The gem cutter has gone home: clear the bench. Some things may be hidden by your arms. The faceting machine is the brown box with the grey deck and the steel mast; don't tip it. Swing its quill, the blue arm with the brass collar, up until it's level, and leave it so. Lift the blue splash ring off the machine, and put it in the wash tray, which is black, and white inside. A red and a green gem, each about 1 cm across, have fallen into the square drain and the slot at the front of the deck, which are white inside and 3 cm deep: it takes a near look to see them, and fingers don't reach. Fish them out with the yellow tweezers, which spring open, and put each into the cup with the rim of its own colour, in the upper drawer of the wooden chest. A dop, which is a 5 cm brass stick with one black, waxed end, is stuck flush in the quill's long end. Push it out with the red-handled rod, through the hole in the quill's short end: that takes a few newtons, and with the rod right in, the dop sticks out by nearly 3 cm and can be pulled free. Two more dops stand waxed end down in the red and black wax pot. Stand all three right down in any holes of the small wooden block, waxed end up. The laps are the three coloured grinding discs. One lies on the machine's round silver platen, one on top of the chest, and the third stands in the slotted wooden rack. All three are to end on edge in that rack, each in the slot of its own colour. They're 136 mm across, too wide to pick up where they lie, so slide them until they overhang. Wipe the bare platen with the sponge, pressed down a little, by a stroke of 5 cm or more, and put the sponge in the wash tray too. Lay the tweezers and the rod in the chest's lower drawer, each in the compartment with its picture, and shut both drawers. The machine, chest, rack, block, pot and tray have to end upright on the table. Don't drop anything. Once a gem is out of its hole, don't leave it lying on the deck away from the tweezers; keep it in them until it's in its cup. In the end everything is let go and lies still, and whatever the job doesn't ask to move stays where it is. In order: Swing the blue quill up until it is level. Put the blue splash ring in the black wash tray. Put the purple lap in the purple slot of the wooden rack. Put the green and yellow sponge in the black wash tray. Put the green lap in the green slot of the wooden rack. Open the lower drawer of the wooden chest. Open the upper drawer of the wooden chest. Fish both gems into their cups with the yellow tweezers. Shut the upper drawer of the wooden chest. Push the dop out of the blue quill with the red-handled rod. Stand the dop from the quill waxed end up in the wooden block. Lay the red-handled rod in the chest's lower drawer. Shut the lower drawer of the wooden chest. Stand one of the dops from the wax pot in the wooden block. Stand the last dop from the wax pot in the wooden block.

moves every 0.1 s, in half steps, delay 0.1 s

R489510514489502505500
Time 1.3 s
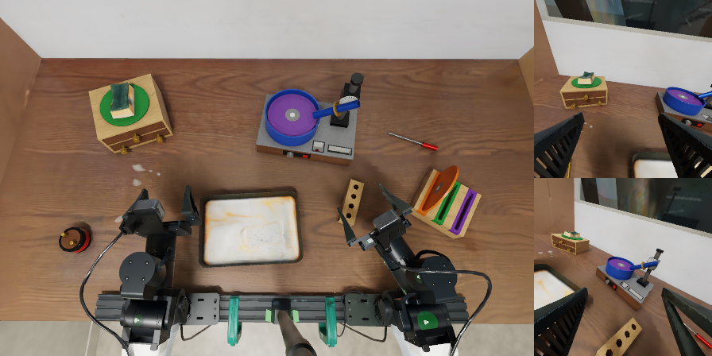C570 R551652294454503589584471545095 L448654299495507600599489506094

R478518528479502512500
R476522556470514526490
R482512578468528538490
R489504597467542552485
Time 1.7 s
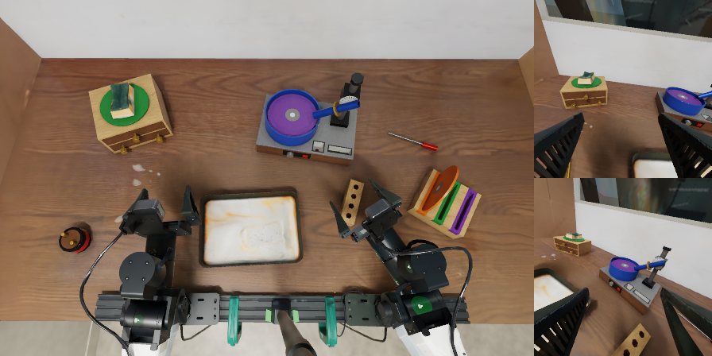C570 R546654299453507588586479548090 L448654299495507600599489506094

R497488611471552563490
R503476619475558572486
R505478618478560578489
R504484616480558581485
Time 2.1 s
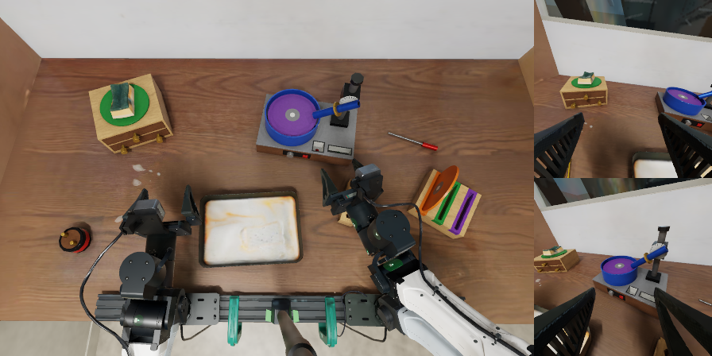C570 R542657316470514594595510529073 L448654299495507600599489506094

R499484616483558584489
R496500614483556584486
R492512611484554586490
R497536604482550582486
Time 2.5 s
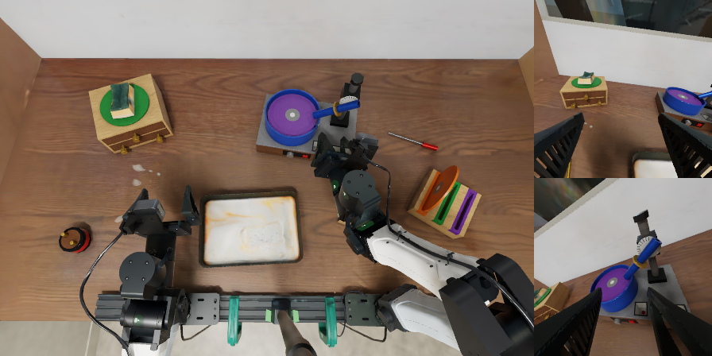C570 R540659334491519598589545499057 L448654299495507600599489506094

R499546598483548579490
R507536586490538561493
R510520580500528545500
R516504568504518527500
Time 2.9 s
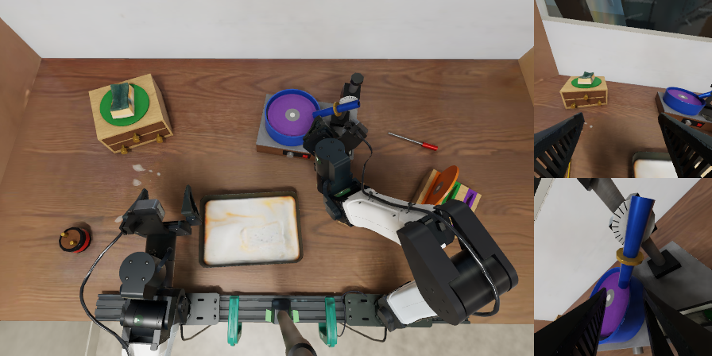C570 R538668347503530595571567477046 L448654299495507600599489506094

R511502559503510516500
R504494545505504511500
R499492534504500507500
R495492522503500505500
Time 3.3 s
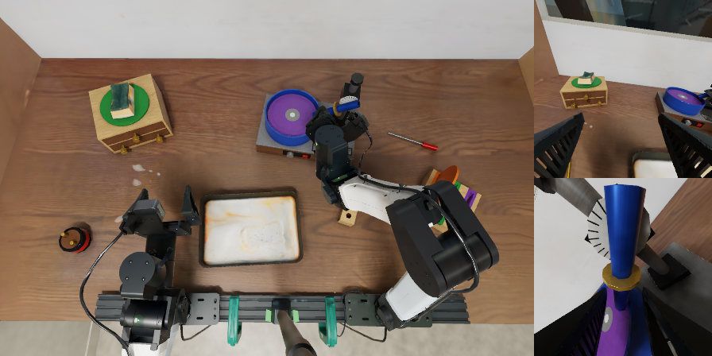C570 R541671356508530595562573472046 L448654299495507600599489506094

R495490518504500505500
R496492515504500505500
R495494513
R495492513
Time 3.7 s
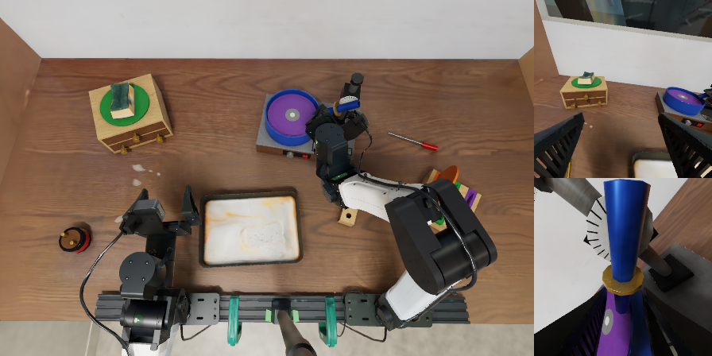C570 R541670357508530595562573472046 L448654299495507600599489506094

R497492513
R500494509
R500496504
hold
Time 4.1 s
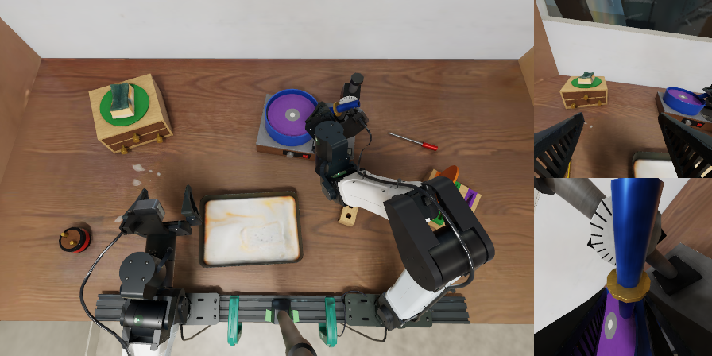C570 R541670358508528596561575473046 L448654299495507600599489506094

hold
hold
R500500500500500500465
R500500500500500500465
R500500500500500500482
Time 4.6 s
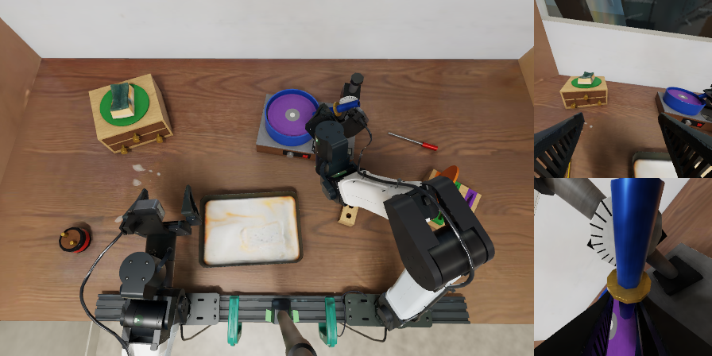C570 R541670358508529596560575473025 L448654299495507600599489506094

R498496501500498500490
R497496499500498500491
R496496500500498500491
R496494500501498502490
R494492501501498506490
R491488500503498516490
R487486500503496525490
R482480500505496538490
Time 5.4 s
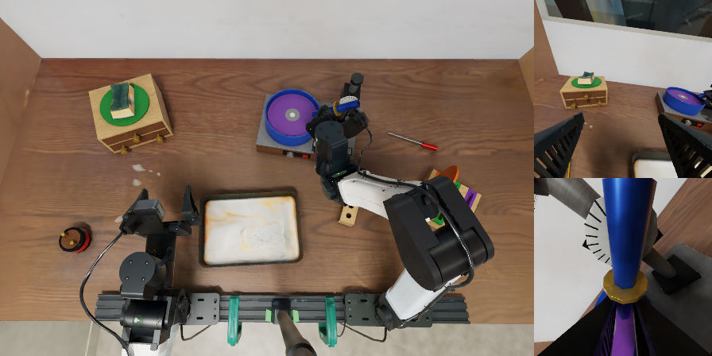C570 R541670358508529595559576472020 L448654299495507600599489506094

R479474499509496549490
R478468500509496558490
R479466499509496564490
R481462498510496566490
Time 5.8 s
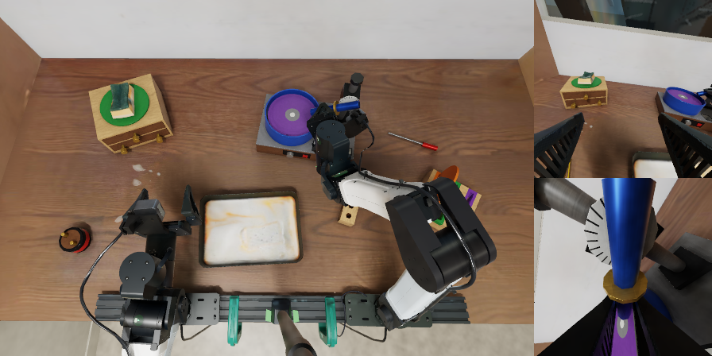C570 R539668358504527596548584474020 L448654299495507600599489506094

R483462497510494566490
R486462498509494564490
R487464497509494563490
R489468496508494556490
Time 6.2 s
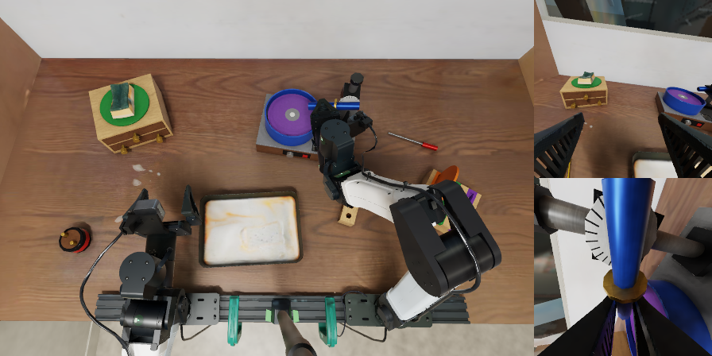C570 R537664359497522598520596479020 L448654299495507600599489506094

R492470497507494550490
R492476497504494540490
R492480497503494534490
R494484496503494525490
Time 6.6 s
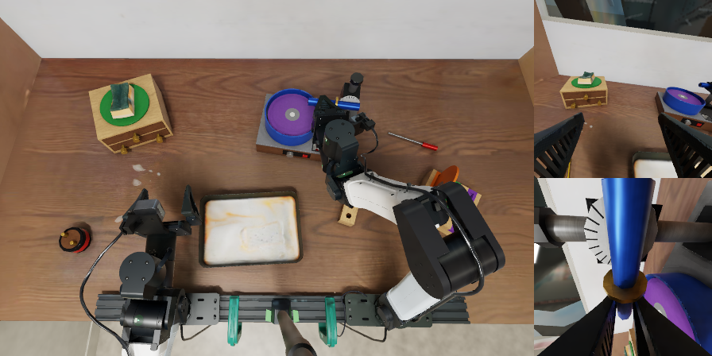C570 R536661359494518598504598482020 L448654299495507600599489506094

R494488496501494520490
R493490495501494515490
R493490495500496513490
R493492495500496513490
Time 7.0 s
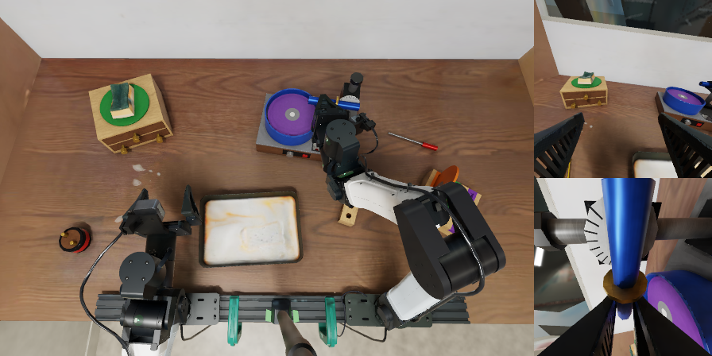C570 R536660359493517598499599483020 L448654299495507600599489506094

R496490495500496513490
R496492495500496513490
R494490496500496513490
R496492495500496513490
R496492495500496513490
R493490495500496513490
R495492494500494513490
R496492495500496513490
R496492495499496507526 L520490514491504500500
R496492495498496501526 L543480528482506500500
R496492495499496498517 L559450551475502499491
R498488496 L555406567481490498491
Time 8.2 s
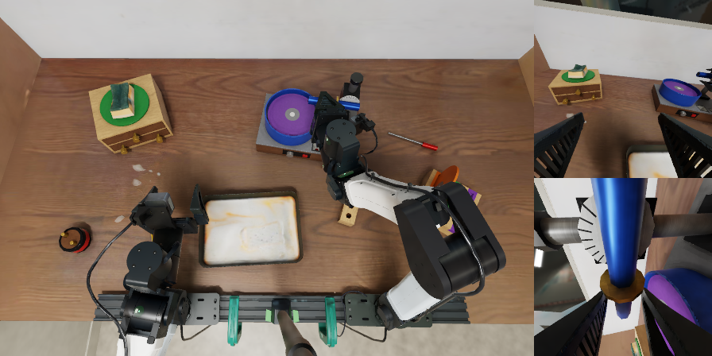C570 R536660359491518598497598482043 L454657302501519598599490501092

R496484487 L559394589479478494485
R495484476 L565404602474470493489
R498480459 L571434608468468489485
R504478445 L573450611467466487489
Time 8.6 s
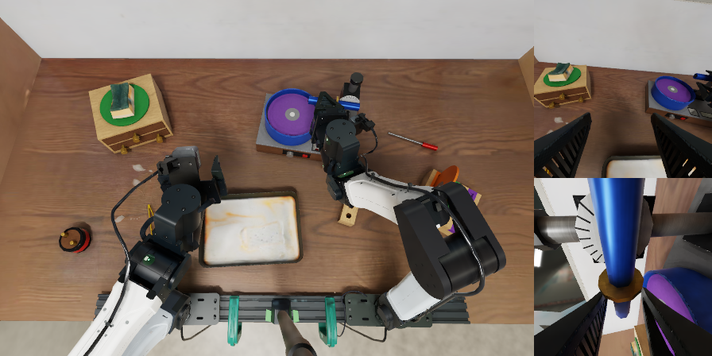C570 R536661359491518598497598482043 L466647314499537593600493504076

R509470429 L579468611468468485484
R518470420 L588474615471472481489
R533468417 L592494611469474482485
R541468420 L596510609466478481490
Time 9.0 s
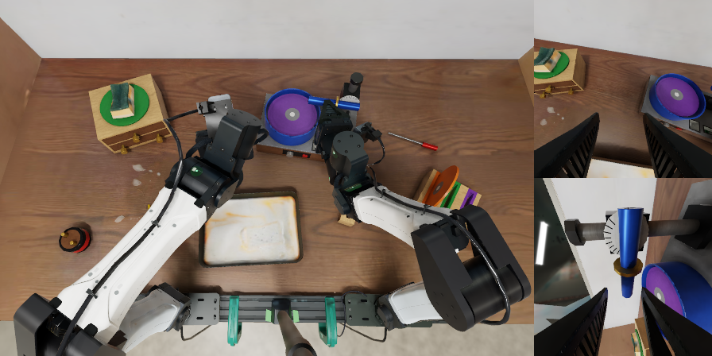C570 R538656349490517598497598483043 L480648333485565575598497521053

R532480438 L598534599468482480487
R522490454 L597552593470484479491
R512506470 L583564573470486484489
R509510478 L569568560472486485493
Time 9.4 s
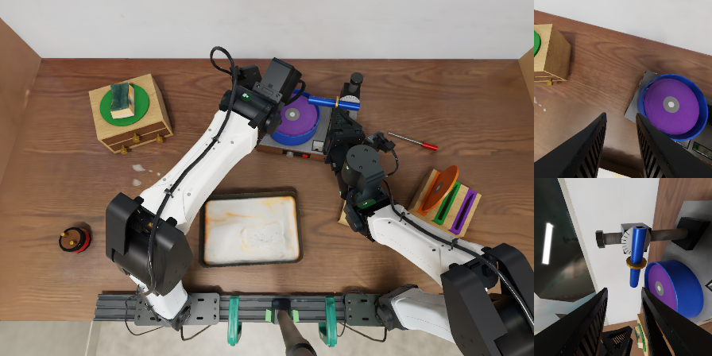C570 R541652342489515598496599484043 L492655347481580557595500531038

R506506481 L548560534480490487495
R506506481 L531554518490494489500
R507504483 L516542505496496493500
R507504483 L512538505500498496500
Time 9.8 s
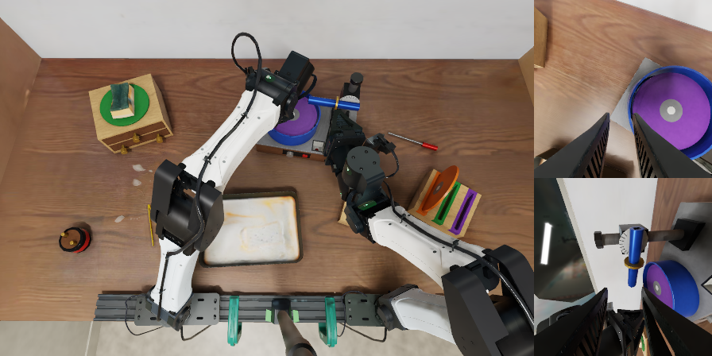C570 R541652341490516598497599484043 L499668353482588543594502535030

R505502488 L505544502
R503502492 L504542500499498498500
R503504496 L506532504
R504502498 L504526503
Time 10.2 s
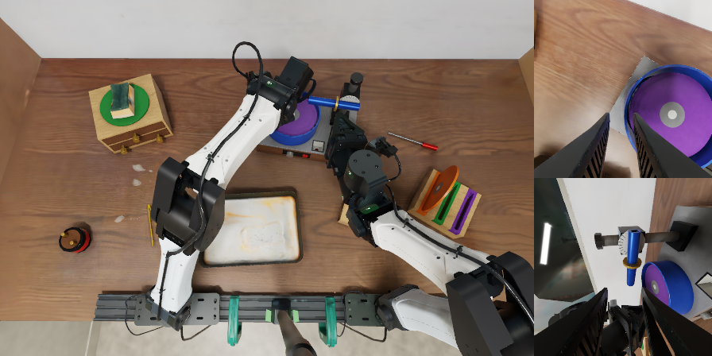C570 R542653339490517598497598483043 L500673354484588544593499536030

L504516505
L504514505
L504516503
L504516503
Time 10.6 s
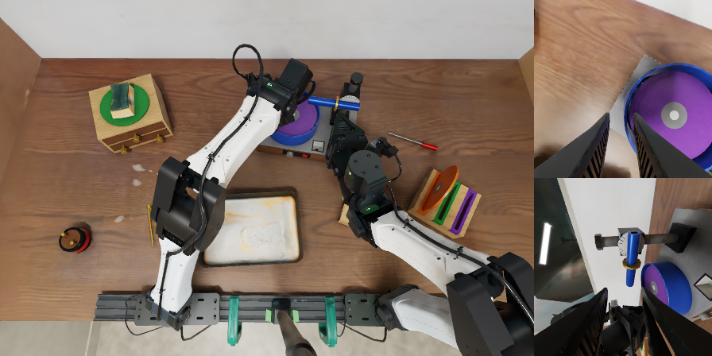C570 R543653339491517598498599483043 L500673354484588544593499536030

L504516503
L503514501
L503510501
L503504501
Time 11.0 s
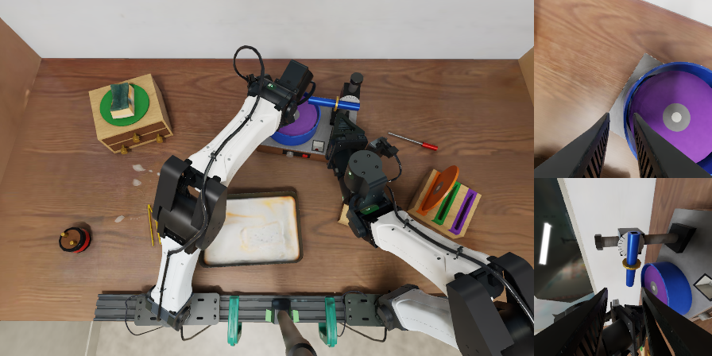C570 R543653339491517598498599483043 L501675354483588544593499537030

hold
hold
hold
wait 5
L503498501502500499469
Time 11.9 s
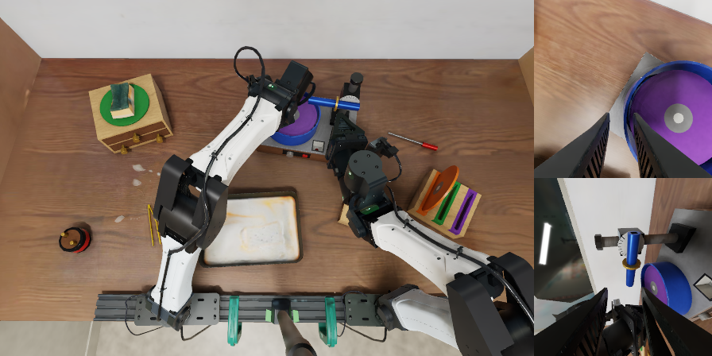C570 R543653339491517598498599483043 L501675354483589543593499537030

L503498501502500499469
L500498500500500500490
hold
hold
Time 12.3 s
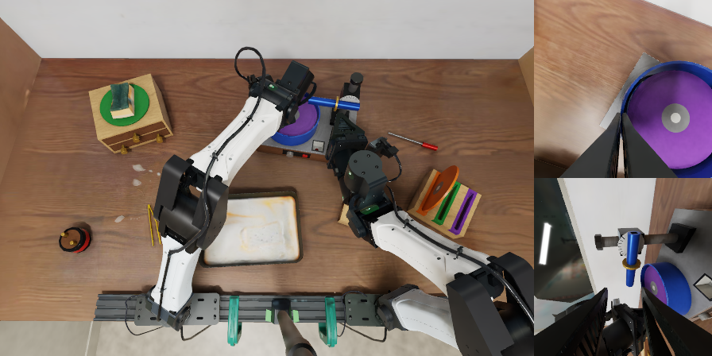C570 R543653339491517598498599483043 L501675354484588544593499537004

hold
L500490500
L503482501502502499496
L504468505
L505454506
L506440508505500497496
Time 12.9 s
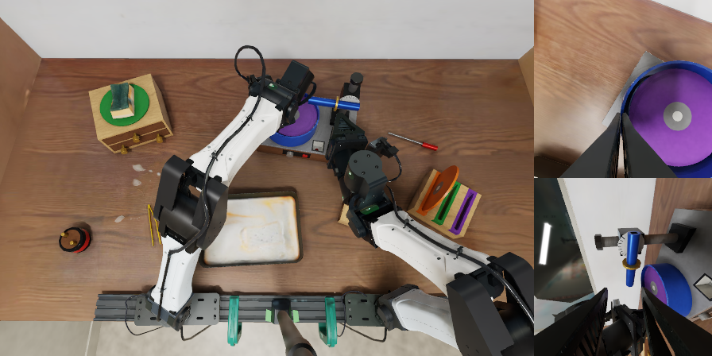C570 R543653339491517598498599483043 L501674354483589543593500537004

L506432508507500496496
L504438509505500497496
L504446507
L503460505
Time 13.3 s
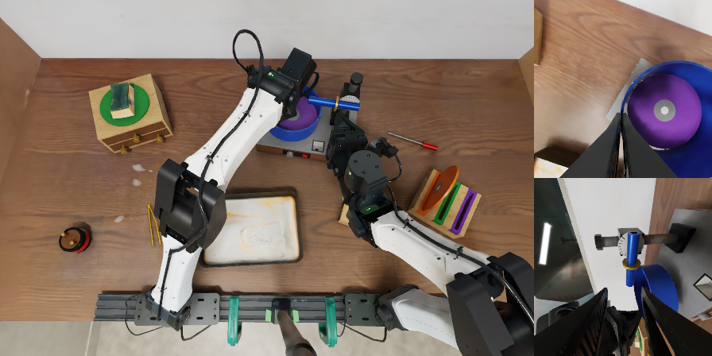C570 R543653339491517598498599483043 L501666354483589543593500537004

L502472504504502498496
L501480502
L503480505
L503480505
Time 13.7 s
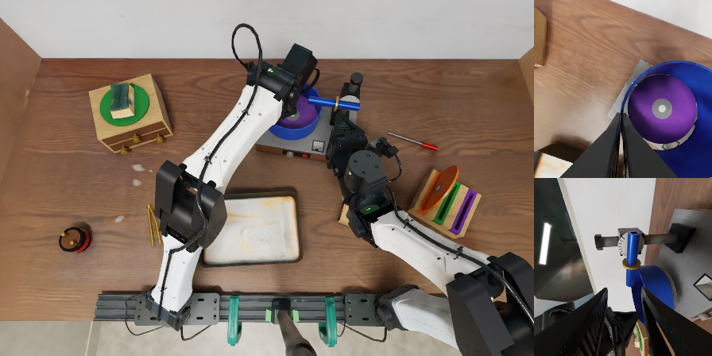C570 R543653339491517598498599483043 L501665353483589542593500537004

L503480505
L503480505
L503482505
L502486504
L501490502
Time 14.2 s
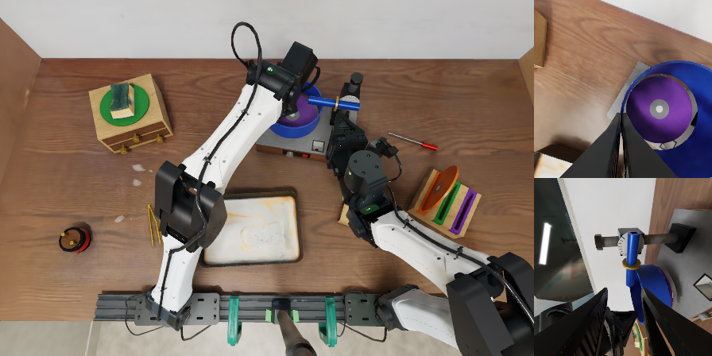C570 R543653339491517598498599483043 L501663354484589544593499537004

L500492500
L500494500
L500494500
L500494500
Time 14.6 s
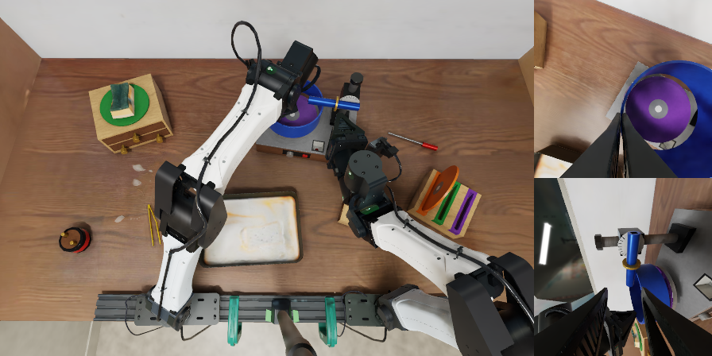C570 R543653339491517598498599483043 L501663354484588544593499536004

L500494500
L500496500
L500496500
L500496500
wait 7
L490498498500498500496
L481498498
L471498496
L463498493499498503496
L448500494
L438502497
L424498495
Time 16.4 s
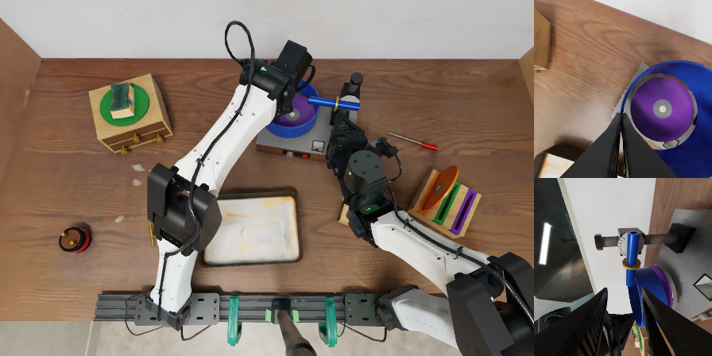C570 R543653339491517598498599483043 L498662353484588544593499536004

L416494492498498501496
L406482477498502501496
L401468466500508500496
L438464419498534501496
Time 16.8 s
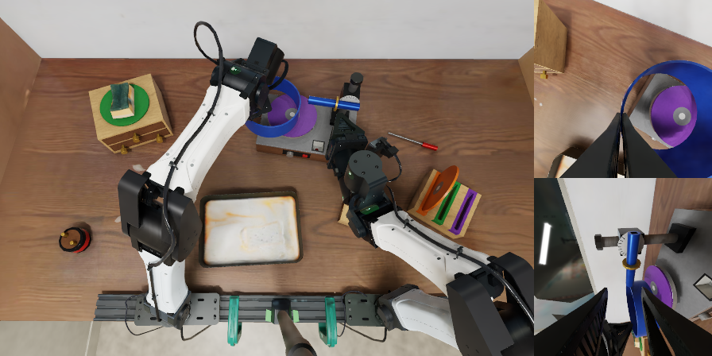C570 R543653339491517598498599483043 L485659352483588544593499537004

L477468380496560502496
L507492356495578503496
L524512354495588503496
L531540354491592504496
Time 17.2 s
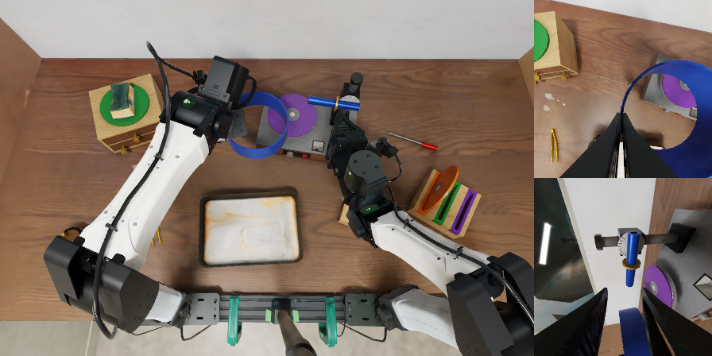C570 R543653339491517598498599483043 L478651334495587550599498514004

L531556354489594505496
L530570358489594505496
L531580360490592503496
L530596380490582503496
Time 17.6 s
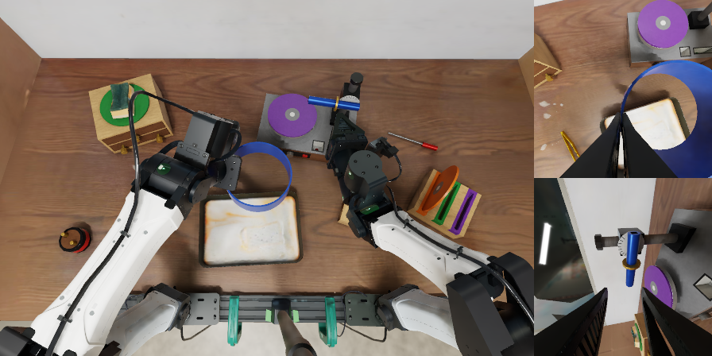C570 R543653339491517598498599483043 L480656311514588546595500470004

L528608399489570501496
L524612435489548501496
L516610456489532501496
L510598475491518500496
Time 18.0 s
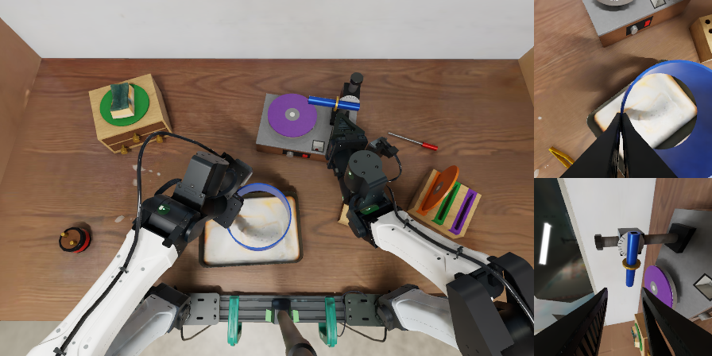C570 R543653339491517598498599483043 L483669298527588539582501443004

L506594477489512501496
L506588479487508502496
L502586477487506502496
L503574479487504502496
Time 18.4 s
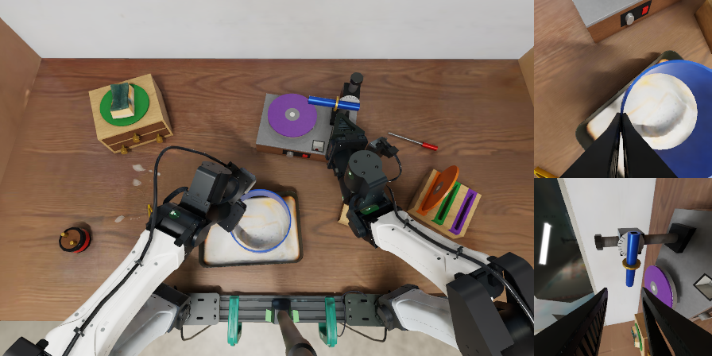C570 R543653339491517598498599483043 L484678299529587540579502439004

L502566477487504502496
L501556479489504501496
L498548483491502500496
L497542484490502503496
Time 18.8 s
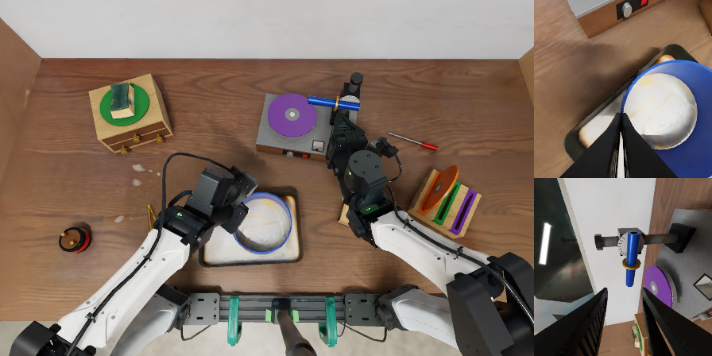C570 R543653339491517598498599483043 L485683298530587540579501438004

L495538485490500503496
L495536485490500503496
L495534485490500503496
L495534485490500503496
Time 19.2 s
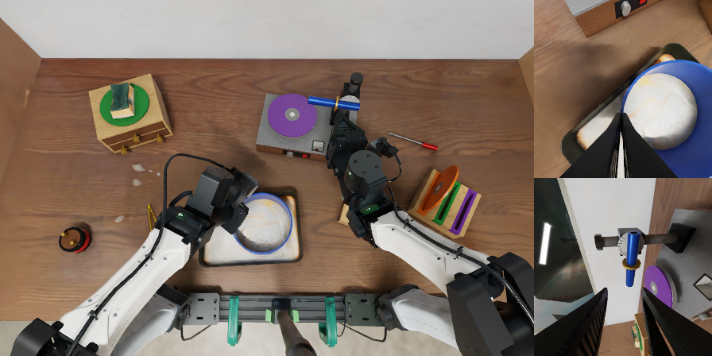C570 R543653339491517598498599483043 L485684298531587539578500438004

L495534485490500503496
L493528486493500504496
L495518489
L497508495
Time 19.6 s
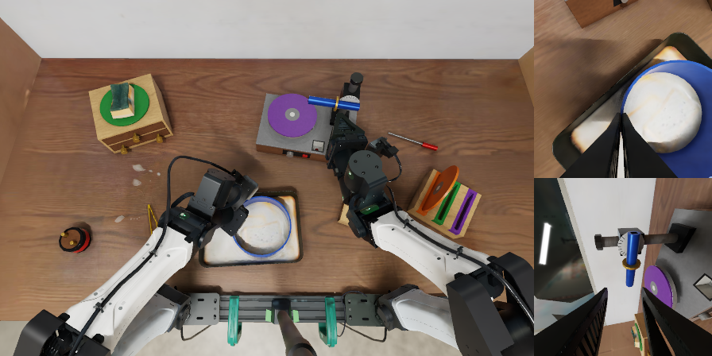C570 R543653339491517598498599483043 L485687297530588536578499438004

L499504498
hold
hold
R497484508501496493500 L499500498500500500518
R495466516504494485500 L499502498500500500518
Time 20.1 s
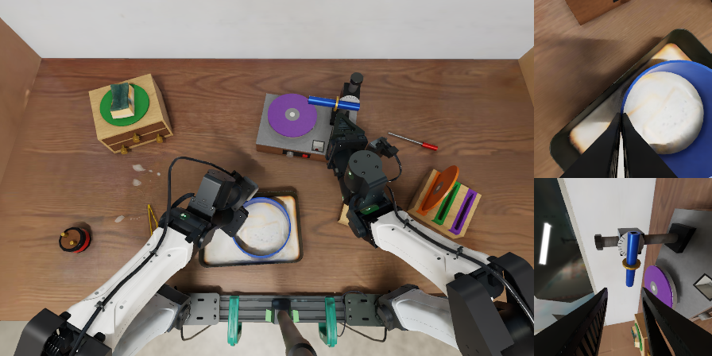C570 R543653339491518598498598482043 L485688296530588536578499438006

R487438529507486470500 L500490504502500499514
R480408541513478458500 L502480513505498497500
R476398547514470442500 L503460521509498496500
R472400547513464431500 L506440526513498494500
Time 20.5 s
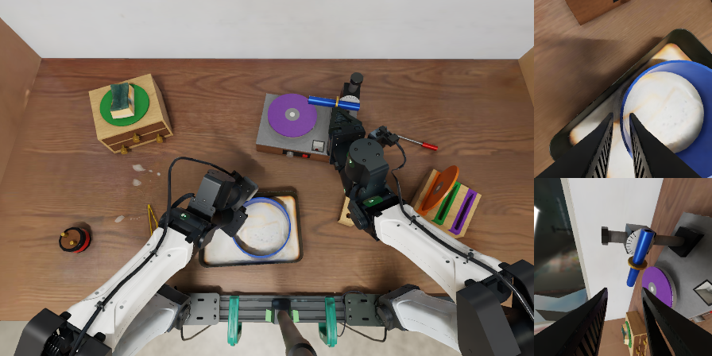C570 R541650341488522597511597480043 L485688297530588536578499438021

R467416547511460423500 L489422541513492494500
R465428546512458420500 L470412557513486494500
R463448547510458417500 L431424578512476497507
R465472551508458416500 L409438591510472497507
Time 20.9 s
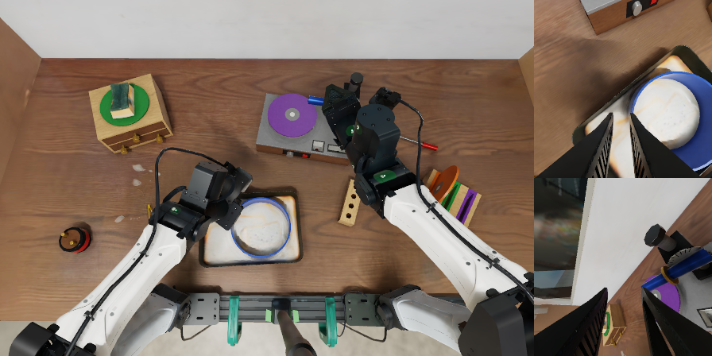C570 R537637348478528594551585487043 L480681301528587540582500443023

R466488553507458414496 L396448600508470498509
R468490553508458416500 L396456600505472497506
R466492553510456417495 L396452602508474498508
R465494551510456417500 L396450602508474498506
